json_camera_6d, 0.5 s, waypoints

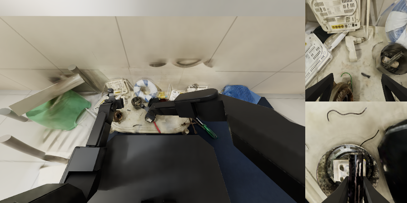R -14 121 728, -15 43 89, 49 -75 44, 19. L -261 0 639, -6 -24 97, 100 -7 4, 69. Base. Camera 749, 0 -51 -86
{"right": {"position": [-0.014, 0.121, 0.728], "rotation": [-0.856, -0.509, 0.096, 0.494, -0.748, 0.443], "gripper": 0.019}, "left": {"position": [-0.261, 0.000, 0.639], "rotation": [-0.055, -0.968, -0.244, 0.997, -0.067, 0.041], "gripper": 0.069}, "base": [0.000, 0.000, 0.000]}

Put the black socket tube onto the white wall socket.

{"right": {"position": [-0.012, 0.122, 0.735], "rotation": [-0.852, -0.513, 0.105, 0.504, -0.748, 0.431], "gripper": 0.000}, "left": {"position": [-0.261, -0.001, 0.639], "rotation": [-0.053, -0.968, -0.244, 0.997, -0.065, 0.041], "gripper": 0.070}, "base": [0.000, 0.000, 0.000]}
